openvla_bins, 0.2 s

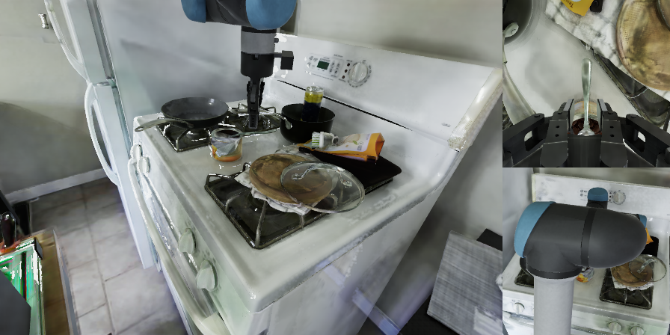R 7 -124 624, -5 84 54, -11 54 -84, 28. Camera 350, 5 -84 -54

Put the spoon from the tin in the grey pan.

129 134 132 128 128 128 84
